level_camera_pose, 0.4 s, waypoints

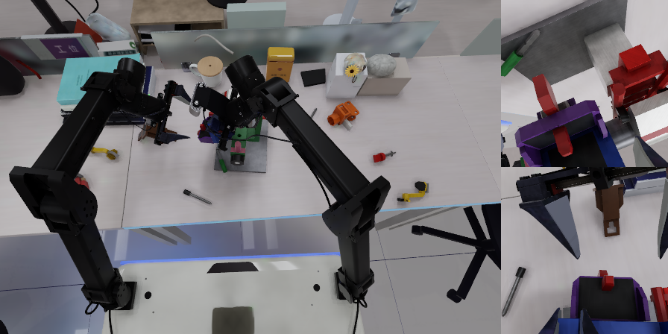R -96 571 352, -69 72 9, 16 3 99, 14. L -162 624 402, 70 70 11, 23 -37 90, 87. Camera 793, 1 92 39, 100 -1 0
R476643338431572509516503599014 L460656351570570511523463590087

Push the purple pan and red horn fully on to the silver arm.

R476643338431572509516503599000 L464653348578562491516495599088
